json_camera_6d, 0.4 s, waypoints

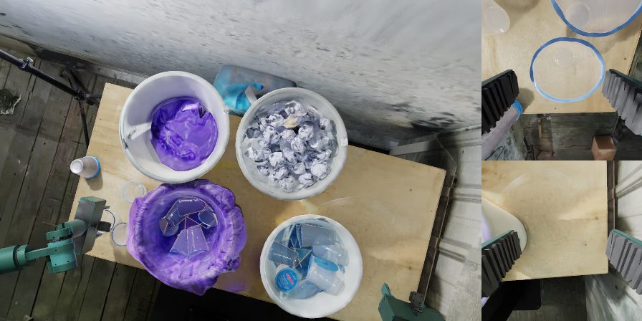R 427 359 1099, 8 -23 97, 94 33 0, 80. L -430 183 1263, 0 4 100, -27 96 -3, 80. Camera 1384, 0 -4 -100
{"right": {"position": [0.427, 0.359, 1.099], "rotation": [0.321, -0.915, -0.245, 0.944, 0.331, 0.001], "gripper": 0.080}, "left": {"position": [-0.430, 0.183, 1.263], "rotation": [0.963, 0.269, -0.009, -0.269, 0.962, -0.035], "gripper": 0.080}}

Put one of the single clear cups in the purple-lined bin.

{"right": {"position": [0.427, 0.359, 1.099], "rotation": [0.323, -0.914, -0.246, 0.943, 0.333, 0.000], "gripper": 0.080}, "left": {"position": [-0.430, 0.186, 1.283], "rotation": [0.965, 0.263, -0.010, -0.263, 0.964, -0.041], "gripper": 0.067}}
